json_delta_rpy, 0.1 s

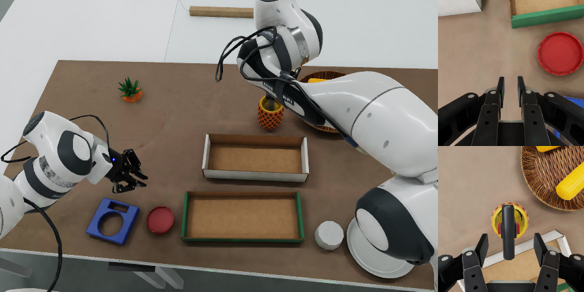R 677 -40 206, 18 -7 -98, -39 -92 0, 62. L 384 336 90, 5 -45 -89, -100 5 -8, 20. Camera -4 16 949, 52 10 -85, 10 -99 -6

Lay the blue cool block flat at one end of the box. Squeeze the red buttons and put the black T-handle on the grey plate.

{"left": {"position": {"x": -6.7, "y": 7.7, "z": -3.8}, "rotation": {"roll": 1.2, "pitch": 0.2, "yaw": -0.8}}}
